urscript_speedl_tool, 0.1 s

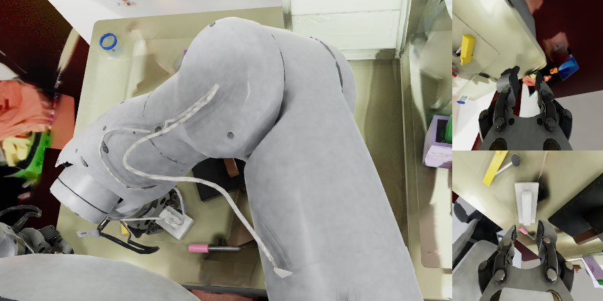R -290 786 178, -1 100 0, 59 0 81, 39. L -500 794 121, -4 99 11, -66 5 -75, 29. Camera 847, -21 92 34, 97 23 0

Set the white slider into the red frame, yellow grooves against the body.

speedl(in_tool([0.003, -0.001, 0.050, 0.00, 0.00, 0.00]), a=5) # right
rq_move(171) # right
speedl(in_tool([0.000, 0.000, 0.000, 0.00, 0.00, 0.00]), a=5) # left
rq_move(193) # left
